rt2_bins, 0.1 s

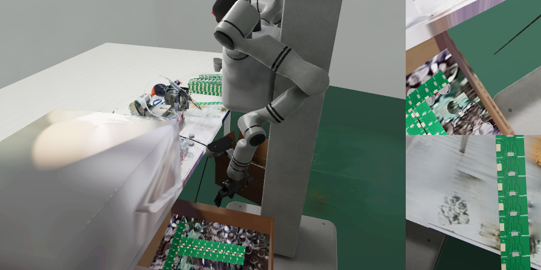R 128 -349 53, 0 1 -100, 38 -92 -1, 30. L -1 264 -40, 26 -16 -95, -50 -86 1, 58. Camera -219 1145 721, 28 -83 -49, -95 -32 0

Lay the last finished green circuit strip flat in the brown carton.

0 128 129 128 128 128 143 255 133 122 132 127 129 118 25
